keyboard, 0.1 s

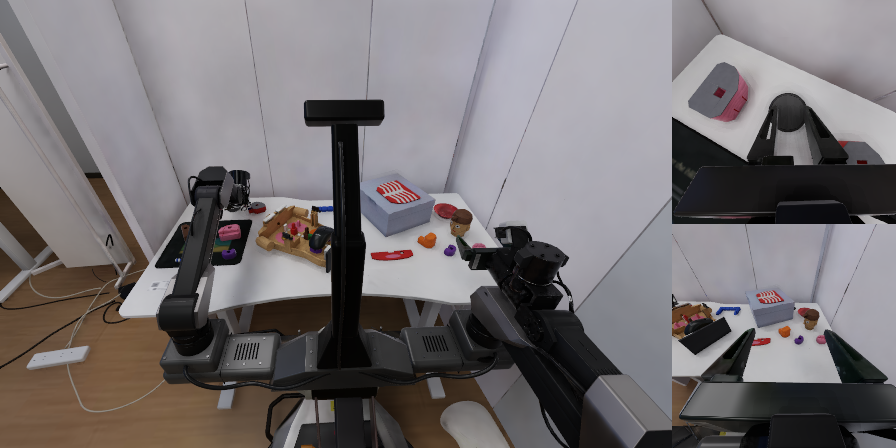R 341 431 507, -4 9 100, 100 0 4, 92. L -422 640 984, -44 57 70, 85 0 53, 32. Camera 673, 0 61 80, 100 0 0

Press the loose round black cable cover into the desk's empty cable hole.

L> f2
